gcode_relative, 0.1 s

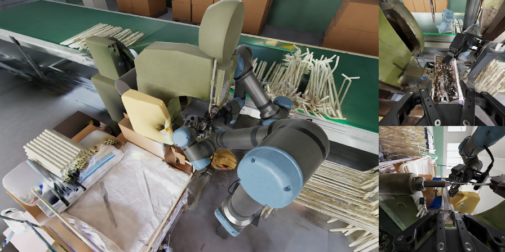R 398 47 221, 44 90 0, 0 0 100, 20. L 393 119 221, 11 -73 -67, -99 -15 0, 75. Camera 123 682 984, 32 -57 -76, -87 -49 0

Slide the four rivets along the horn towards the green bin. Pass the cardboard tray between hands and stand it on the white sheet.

T1 G91 G1 X0.0 Y0.0 Z0.0 A0.0 B0.0 C0.0 S38.5
T2 G91 G1 X0.0 Y0.0 Z0.0 A0.0 B0.0 C0.0 S35.3
